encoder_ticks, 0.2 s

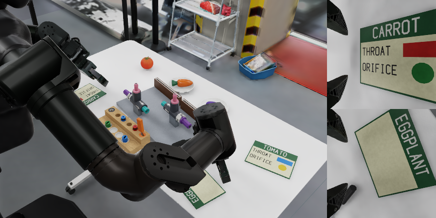R joints -21 -59 26 -86 60 -41 55, 453 -421 28, 29 -5 -96, 51 85 11, 84. L joints -25 58 -45 -107 -82 -32 -52, 460 283 22, 50 4 -87, -9 100 0, 83. Camera -183 -805 890, 53 56 -64, 73 -69 1
1805,1379,2346,1067,2730,1579,2678,84,1766,2709,1536,836,1117,1681,1457,83

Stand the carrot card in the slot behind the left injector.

1764,1379,2381,1073,2781,1505,2647,84,1766,2709,1535,836,1117,1681,1456,84
